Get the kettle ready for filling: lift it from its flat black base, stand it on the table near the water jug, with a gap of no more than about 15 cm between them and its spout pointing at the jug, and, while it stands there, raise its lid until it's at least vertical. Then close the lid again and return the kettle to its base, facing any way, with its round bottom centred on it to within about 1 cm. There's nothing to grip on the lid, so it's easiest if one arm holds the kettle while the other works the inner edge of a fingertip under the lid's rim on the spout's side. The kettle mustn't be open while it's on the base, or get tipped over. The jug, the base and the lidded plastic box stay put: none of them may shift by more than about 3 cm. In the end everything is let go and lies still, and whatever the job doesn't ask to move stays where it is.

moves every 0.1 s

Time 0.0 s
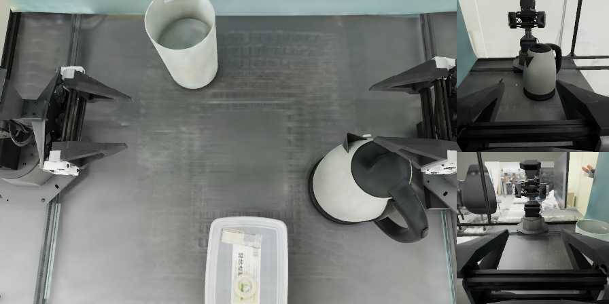C576 R544615290401488506506500600063 L457622293600500494494500400064

R500500501499500495500
R501499503498500490500
R502495504497501486500
R503492504498503484500
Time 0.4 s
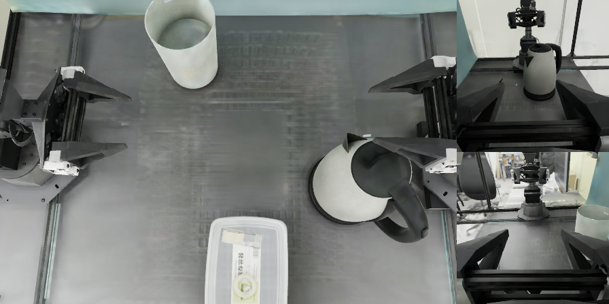C576 R544617290400503506506502600063 L457623293600500494494500400064

R503492503498504484500
R503493500498503485500
R503492499499505491500
R502493497500507491500
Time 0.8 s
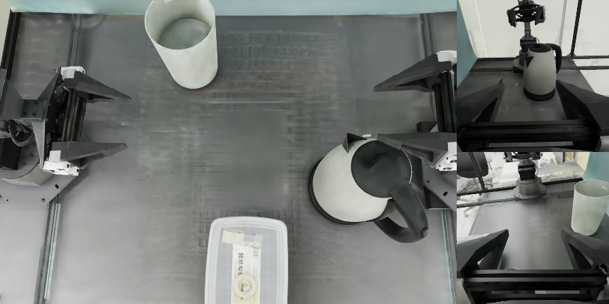C576 R545618291403522510513509599063 L457623293600500494494500400064

R501494497502509490500
R499495494504511490500
R499497494504512491500
R500499490503513493500
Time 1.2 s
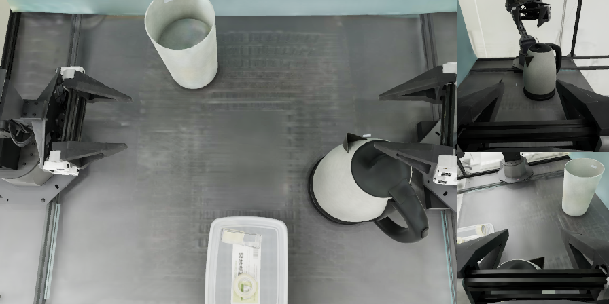C576 R546620288410536523527506596063 L457623293600500494494500400064

R501500488503515495500
R504503482503517497500
R506504478504519499500
R511505475505520500500
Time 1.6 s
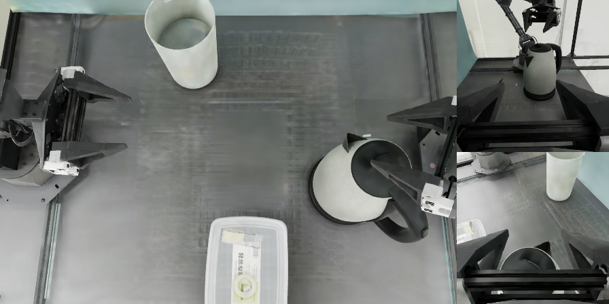C576 R547624282418542539544503590063 L457623293600500494494500400064

R515506472505521502500
R520505470506521504500
R523507469506521504500
R526508468506520505500
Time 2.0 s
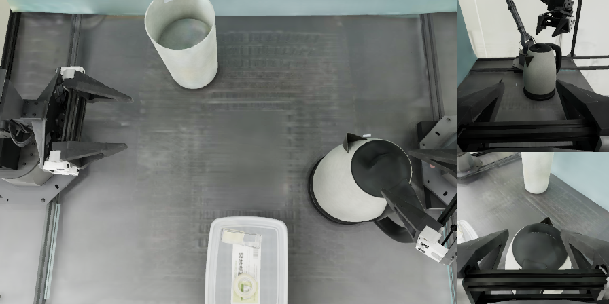C576 R553629272431538562566497575063 L457623293600500494494500400064

R528508468506520505500
R526506472505517505500
R523505476504514505500
R517502483502511504500
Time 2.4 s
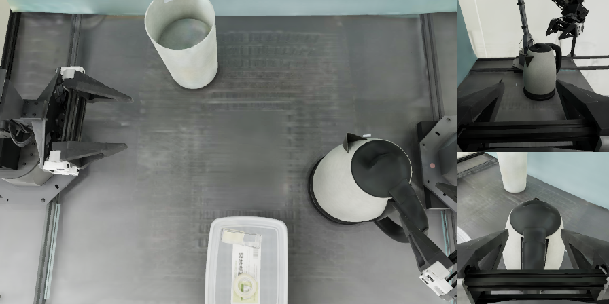C576 R562634261446530579582495557063 L457623293600500494494500400064

R513500487502508504500
R508497492501505503500
R504495496500502503500
R502494499
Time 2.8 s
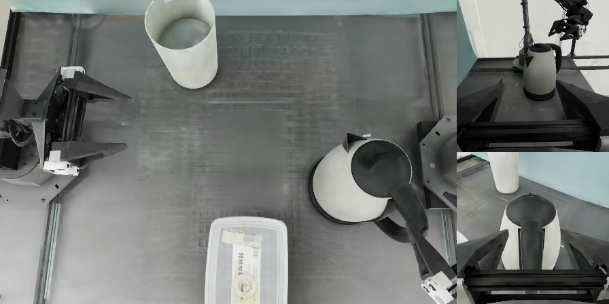C576 R564635258451527583585495552063 L457623293600500494494500400064

R501494499
R501494499
R501493499
R501494500
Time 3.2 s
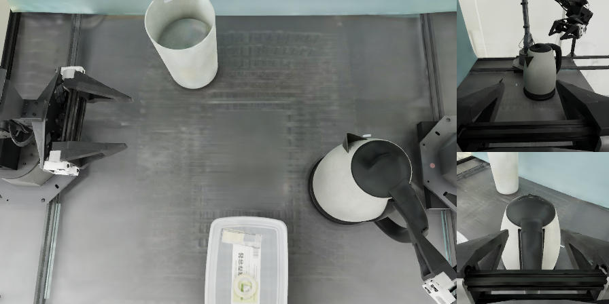C576 R564634258451527583585496552063 L457623293600500494494500400064

R500496499
R500497500
hold
hold
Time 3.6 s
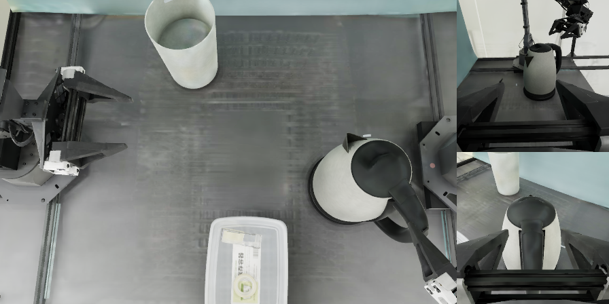C576 R564634258450527582585497552063 L457623293600500494494500400064

hold
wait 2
R494511506500498499500
R487523512
R487529514501497499500
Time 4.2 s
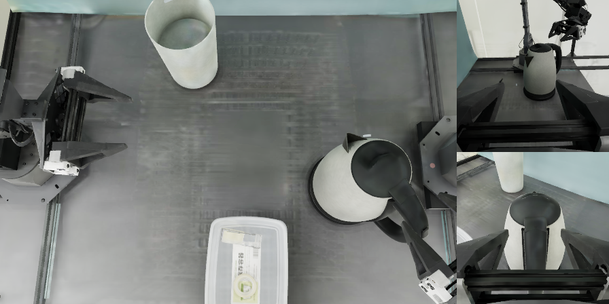C576 R562637259448528580583499555063 L457623293600500494494500400064

R489531515
R493527511502498499500
R495523509503499498500
R497518508503500498500
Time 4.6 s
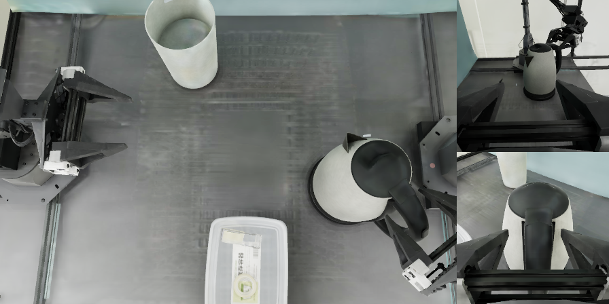C576 R560645262445529579582499557063 L456623293600500494494500400064

R498515508
R499510506
R500507506
R500505505
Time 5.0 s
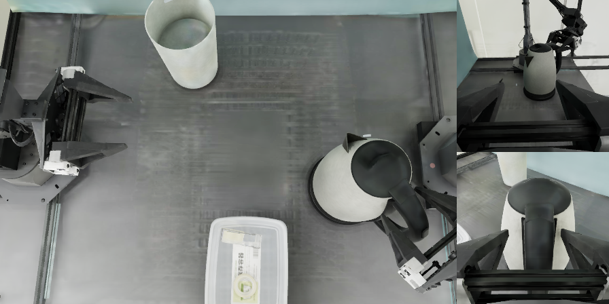C576 R559647262445529579582499557063 L456623293600500494494500400064

R500505506
R500505506
R500504505
R500503504
R500502502
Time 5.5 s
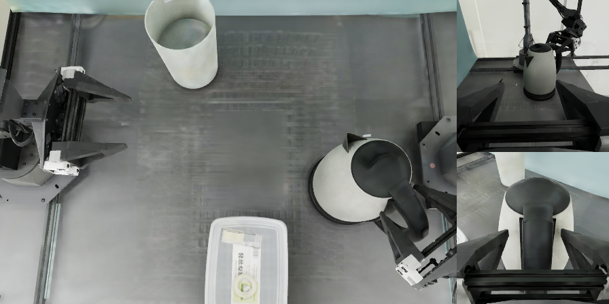C576 R559648263446528580582497557063 L456623293600500494494500400064

R501501502
hold
hold
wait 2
R500501501500499500460
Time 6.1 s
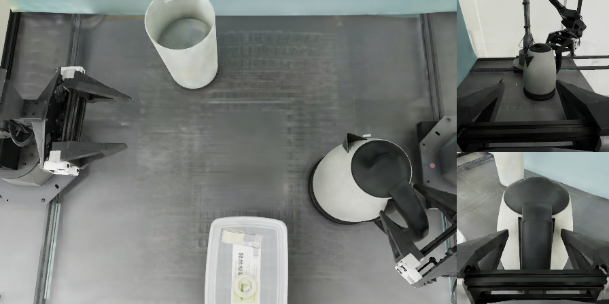C576 R560648264447528580583496556056 L456623293600500494494500400064

R501502502500499500460
R501501501500499501460
R500501500499500501464
R498491501499500500464 L506502502497499506500
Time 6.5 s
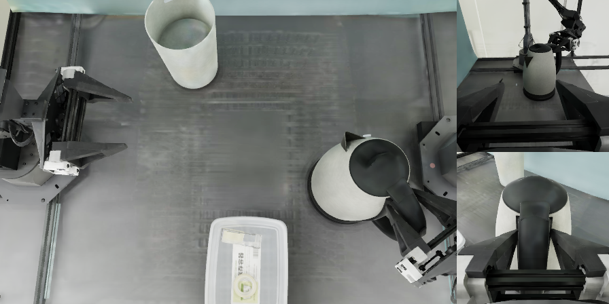C576 R560648264446527580582496557036 L457623293600501495495499400064

R497482502499500500464 L512504505494498511500
R485474507 L519502507492496516500
R472467512 L523500508491496518500
R456470519499502504490 L523500509490496519500
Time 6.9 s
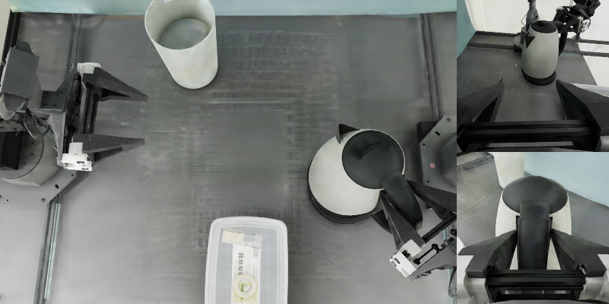C576 R554643268447529580582493556031 L463626295598522498500490401064

R446476523499502504490 L523500509489496519500
R441484525499501504475 L522500509489496518500
R440490523498500504477 L522500508489496518500
R440496521499500504480 L521499508489497518500
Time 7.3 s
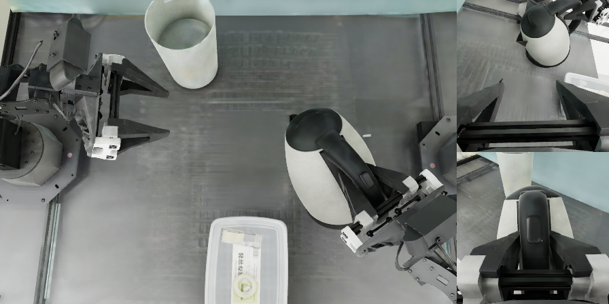C576 R538640275449529581583495555020 L470629298590543498508479403064

R439500527500501503480 L521498509489497519500
R440505526500501503481 L521499510489497519500
R441507522500500503490 L521499510489498518500
R451510517501499503490 L520499511488498517500
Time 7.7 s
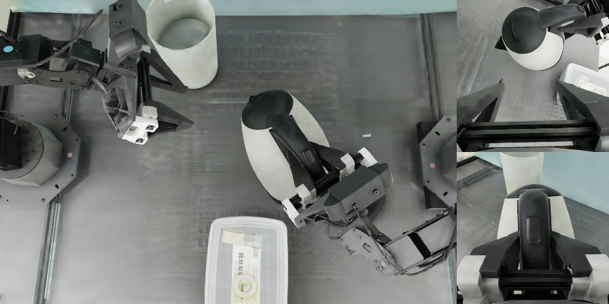C576 R517645287451529582585495552020 L478632302575566493519469407064

R461512513500499503490 L520498512488498517500
R475517509 L519499512488498518500
R484522506 L519498511488499518500
R491524504497501500490 L518498512487499517500
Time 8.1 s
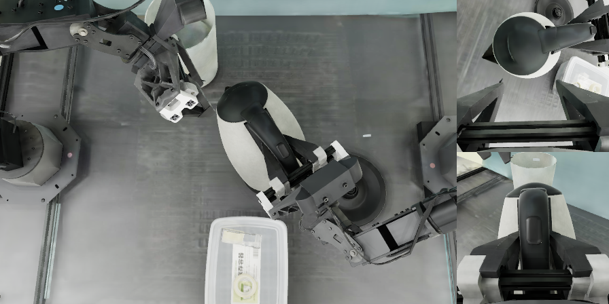C576 R508646289448524582584497554020 L485635307556581484530462413064

R495526503496502499490 L517498512487499516500
R498526504496502498490 L517498513487499516500
R500500500500500500490 L500500500500500500500
R500500500 L500500500500500500500
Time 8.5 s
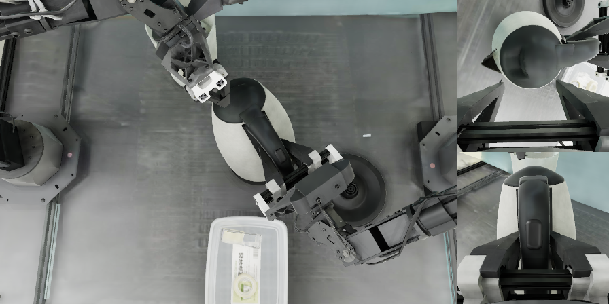C576 R508651289449525582584497554019 L489639311543587476539458418064

R500488500 L501495498
R499487499 L502492498
R499488499 L502489498
R499488499 L501488498
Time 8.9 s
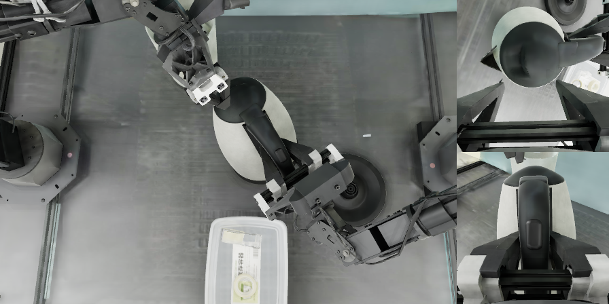C576 R508651290449525582584495554019 L488641311542588476538459417064

R499488499 L501488498
R499488500499500503490 L501489498
R499489500499500503490 L501490498
R498491499 L501491498
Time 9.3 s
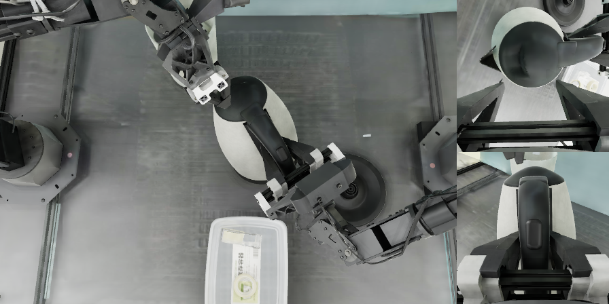C576 R509650290449525582584495553019 L489640311542587476538458417064

R498494499 L500492498
R498495499 L499496499
R499497499 L499499500
R499498500
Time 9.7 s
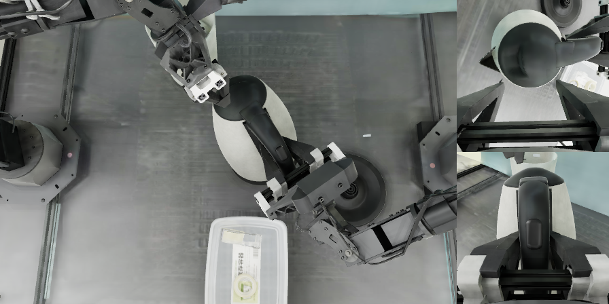C576 R508648290449525582584497553019 L489638310544587476537458417064

hold
hold
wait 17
R500498499 L501489501497500504500
R500496499 L502477501495500507500
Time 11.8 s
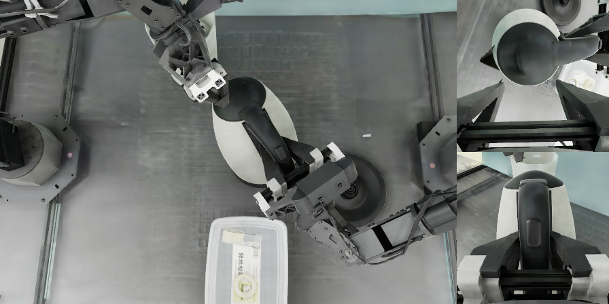C576 R508648289449525582584497554019 L488636310542587474538457418064

R498495502 L509472506493500509500
R498493504 L513473510492499511500
R494494509 L515481514492499510500
R491496514 L515487513493500508500
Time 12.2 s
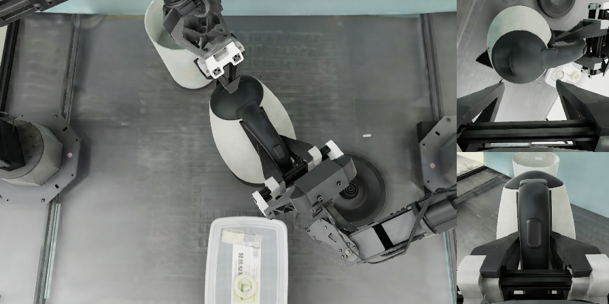C576 R507646290448525582584497554019 L492627312531589466544455422064

R489499519 L513493512495500506500
R488501520 L512495510496500505500
R489504517 L508497507498500502500
R490508513 L505499505
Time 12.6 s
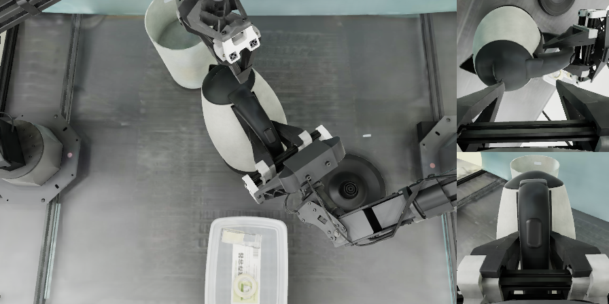C576 R503645296448525582584499554019 L495626314526589463546455424064

R493512508 L503499503
R496515504 L503498503
R498514502 L502499503
R499514502 L502499503
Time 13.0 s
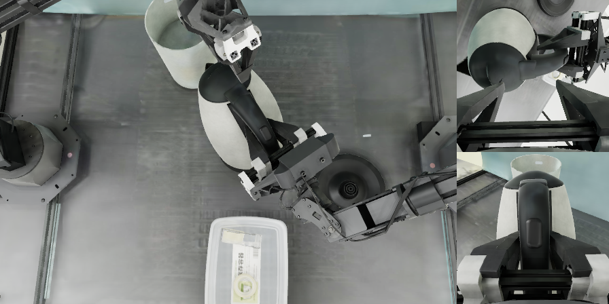C576 R502647297448524582584499554019 L495626314526589463546455424064

R499513502 L502499503
R500511502 L501500502
R501511503
R501510503
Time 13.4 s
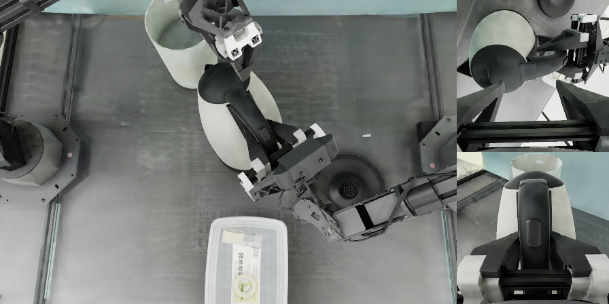C576 R502647297448524582584499554019 L495626315526589463546455424064

R500509502
R500509502
R501508503
R501505502
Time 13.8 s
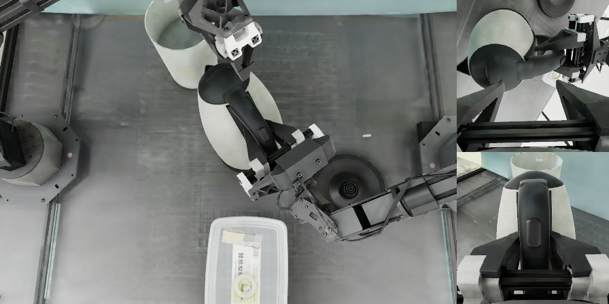C576 R501649298448525582584498554019 L495626315526589463546454424064

R501504502
R501503500
hold
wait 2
R502503498501500501490
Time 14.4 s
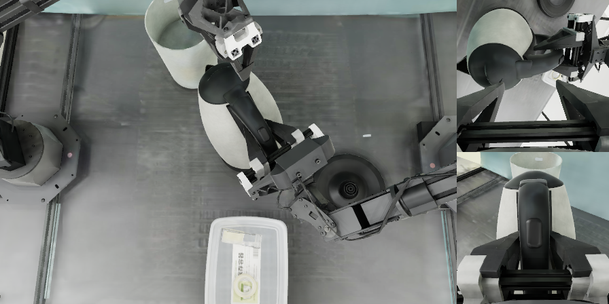C576 R502650298448524582584498554019 L495626315526589463546454424064

R503505497502499501490
R507507492504498503490
R511509487506498505490
R516512482509497507490
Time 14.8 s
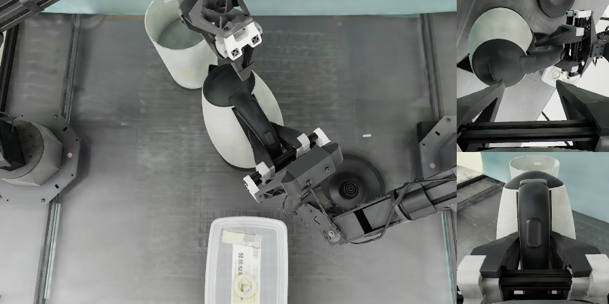C576 R504651296446516583584499554019 L495626315526589463546454424064

R519514480510496508490
R521516480511496508490
R521516480511496508490
R519516482511497508490
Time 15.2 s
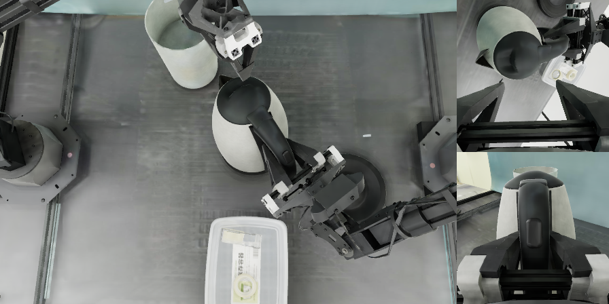C576 R511656290442499582582502558019 L495626315526589463546454424064

R517515485509498507490
R513512488507499505490
R511509490506499504490
R508508492504500502490
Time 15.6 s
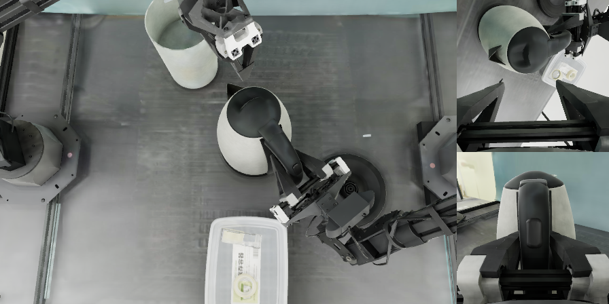C576 R514660287441488580581502559019 L495626315526589463546454424064

R507506494503500502490
R505504495
R505502496
R504502497
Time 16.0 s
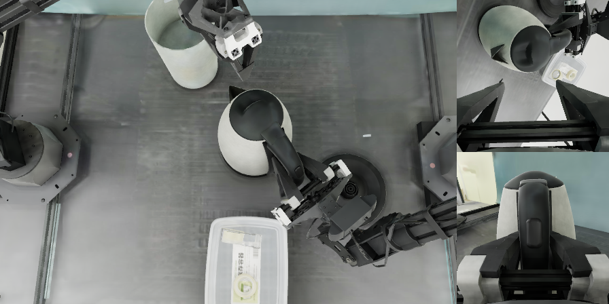C576 R515661286441486580580503559019 L495626315526589463546454424064

R504501497
R504501497
R504501497
R503501498
R502502499
R502501501
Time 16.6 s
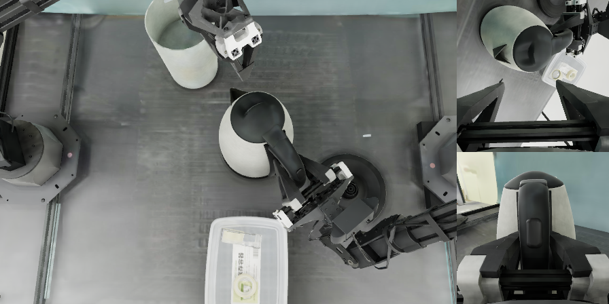C576 R515661285441486580580503560019 L495626315526589463546454424064

R501501501
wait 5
R500501501500500499537
R500501500500500499537
R500501500500500500529
R500500500500500500509
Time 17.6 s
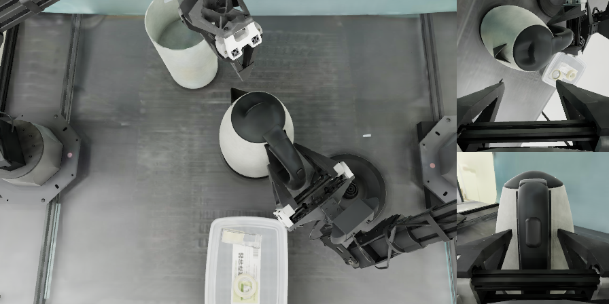C576 R516661285441485580580502559054 L495626315526589463546454424064

hold
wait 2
R500496500496500497500 L501509498500498500500
R499491500493500493500 L502519496500496500500
R498484502488500490500 L502525494500495500500
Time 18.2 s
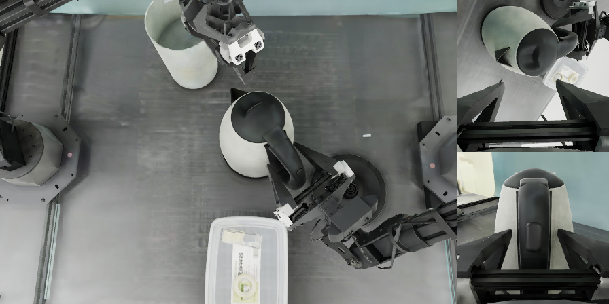C576 R515660286441493581581499559055 L496632315526589463549455426064

R497480503485501488500 L502523491501495499500
R495483505484501488500 L501516491501496499500
R493485507484501489500 L500512492
R492488508486501492500 L499504495
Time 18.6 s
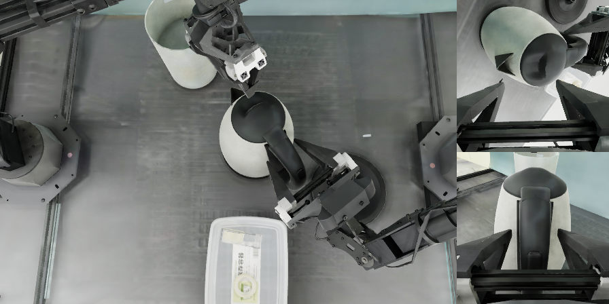C576 R515657287442517580580494559055 L497639313527589464552455428064

R492489509488502495500 L499498497
R492491506491501498500 L499494497
R492491505493501499500 L499493497
R494492503496501501460 L499494497
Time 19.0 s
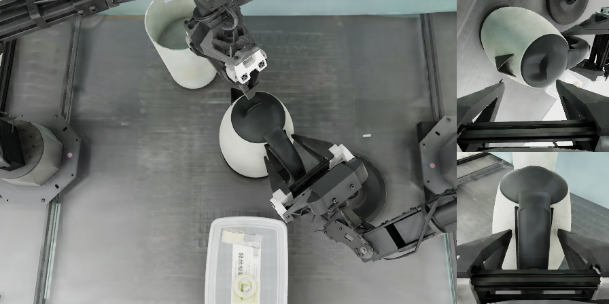C576 R513656289445528578581494559048 L497640313528589464552455428064

R495491503497501502460 L499493498
R496492503498501502460 L499495498
R495492502499501502470 L499498499
R495492502499501502470
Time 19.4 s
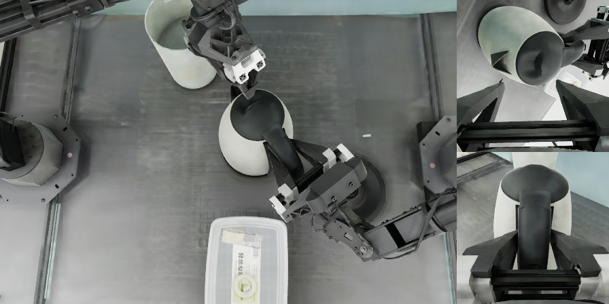C576 R513656289445529578581495559030 L497638313528589465552455428064

R495492502499501503470
R496493502
R497493501
R497494500
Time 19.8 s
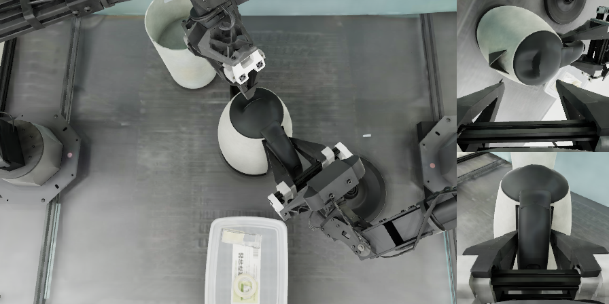C576 R513656290446529579581495558030 L497638312529589465552455428064

R498494500
R498495499
R499496499
R500496500
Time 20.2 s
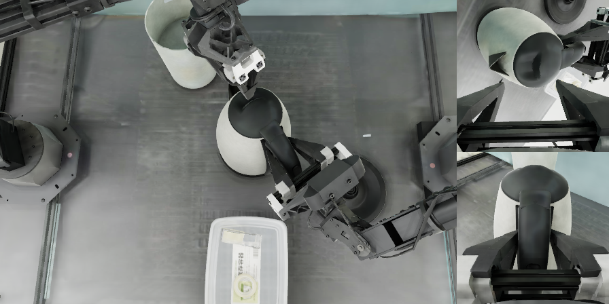C576 R512655289445529579581496558030 L497639312528589465552455428064

R500498500
hold
hold
hold
R500502500
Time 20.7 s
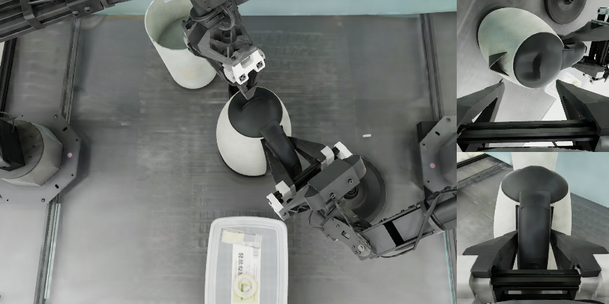C576 R512654290445528579581497558030 L497639312528589465552455428064

R500505500
R500507500
R501509500
R501510500
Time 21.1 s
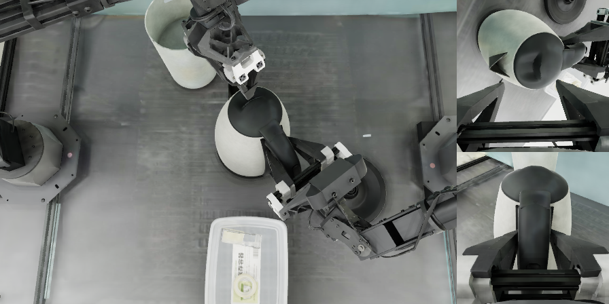C576 R512654289445528578582499558030 L497639312528589465552455428064

R501511500501499497490
R501511500502499497490
R502511500502500497490
R502511500501500497490
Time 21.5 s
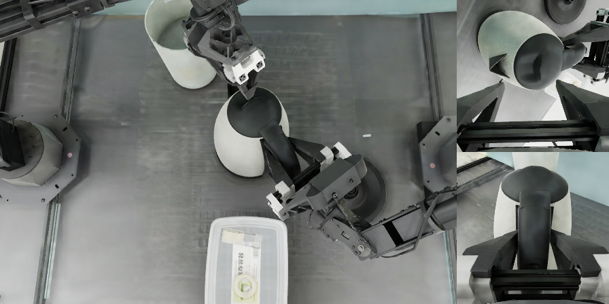C576 R512654289444527578581500558030 L497639312528589465552455428064

R502511501501500497490
R502509500
R502507500
R502506500
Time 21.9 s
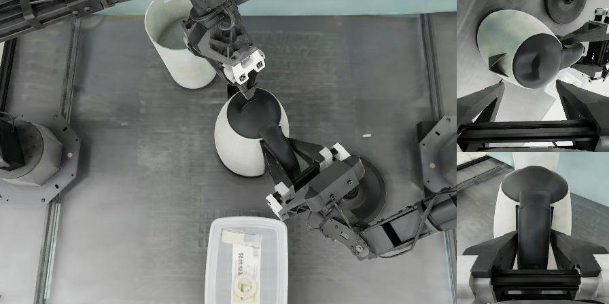C576 R512655289444527578581498558030 L497639312528589465552455428064

R502505500
R502505501
R502504501
R502504500
R501504501
R501503500
R501503500
R501502501
R501502501
R501502501 L503511497
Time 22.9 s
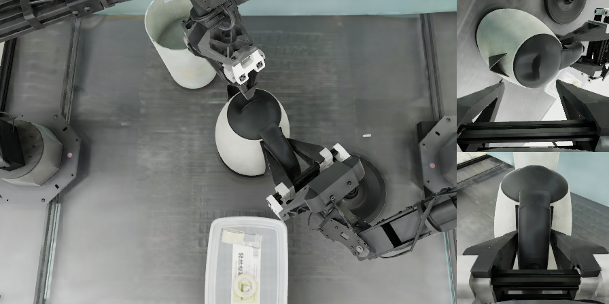C576 R512656289444527578581497559030 L497639312529589465552455428064

R501501501 L506522495500501499500
L506525494
R501502501 L505524493
L504522495
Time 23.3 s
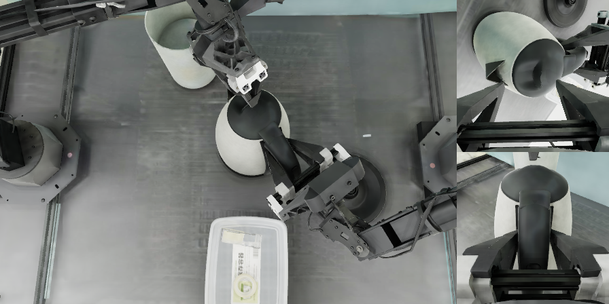C576 R512656289444527578581497559030 L498644311531589465551454428064

L503522496
L503520497
L503518498
L502516496
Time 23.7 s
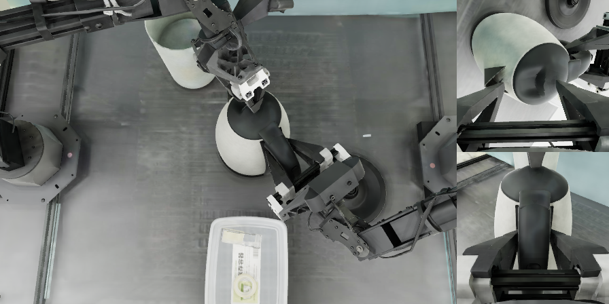C576 R512656289444527578581497559030 L499648310531589465551454428064

L503513495
L504511494
L504510493
L505510493
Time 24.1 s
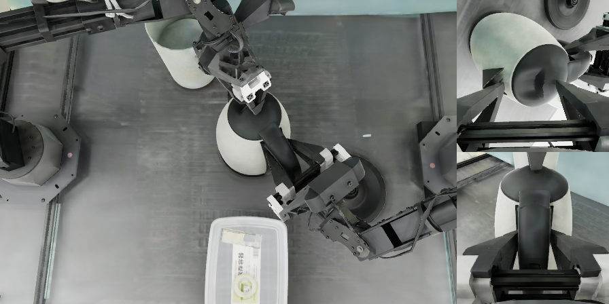C576 R512656289444527578581497559030 L500648309531588465551453428064

L506510491
L507509489
L508510487
L508509486
